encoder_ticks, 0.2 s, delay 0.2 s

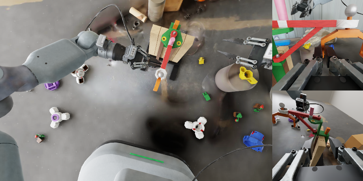R joints 6 28 -60 78 54 26 -53, 527 -146 440, 19 92 -35, 95 -8 30, 36. L joints 6 -45 68 -65 -78 -38 68, 437 34 369, -8 -100 0, -100 8 1, 7. Camera 289 69 967, 5 7 -100, 23 -97 -5
2114,2370,1365,2937,2666,2339,1449,36,2112,1531,2817,1309,1159,1619,2825,7

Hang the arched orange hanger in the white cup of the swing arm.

2114,2370,1365,2937,2666,2339,1449,37,2115,1523,2806,1323,1159,1625,2831,0
